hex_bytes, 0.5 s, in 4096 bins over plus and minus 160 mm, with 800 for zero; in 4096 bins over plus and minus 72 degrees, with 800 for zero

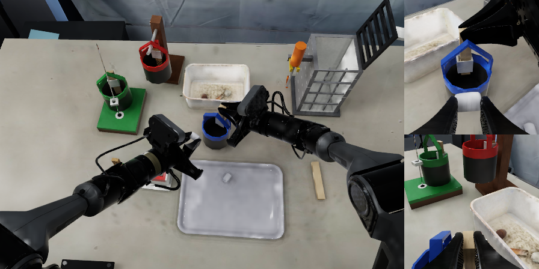R 36 726 427, -78 33 52, 55 -1 83, 9. L -44 720 340, 58 50 64, 74 0 -67, 20. Camera 850, -2 90 44, 100 3 0

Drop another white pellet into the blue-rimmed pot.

6BB802878800800800FFF800800800800800800D96
